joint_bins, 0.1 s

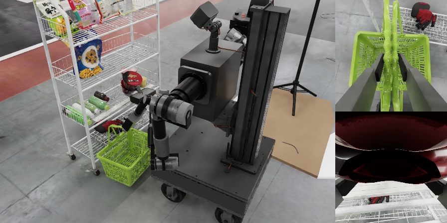R joints 118 -88 -135 -80 -54 59 73, 694 -169 449, 97 -21 -14, -21 -98 0, 80. L joints -92 -99 149 -109 30 101 -53, 515 123 393, 49 3 -87, 7 -100 1, 22. Torso joints 130. Base. Camera -425 1234 1505, 42 -71 -56, -86 -51 0

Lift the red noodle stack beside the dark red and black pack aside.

121 130 126 117 125 132 126 244 128 128 128 128 128 128 128 50 128 128 128 128
